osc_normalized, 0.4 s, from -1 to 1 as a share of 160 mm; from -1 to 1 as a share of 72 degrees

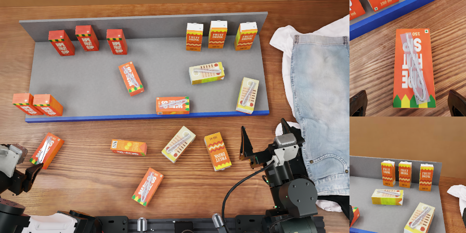R 237 -203 200, 98 19 -2, 19 -98 0, 93. L 187 429 63, 63 -32 -71, -48 -88 -3, 73. Camera 38 2 901, 31 1 -95, -1 -100 -2

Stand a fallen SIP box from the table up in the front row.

[0.000, 0.000, 0.000, 0.000, 0.000, 0.000, -0.99, 0.116, -0.051, -0.191, 0.012, -0.002, -0.013, -0.57]
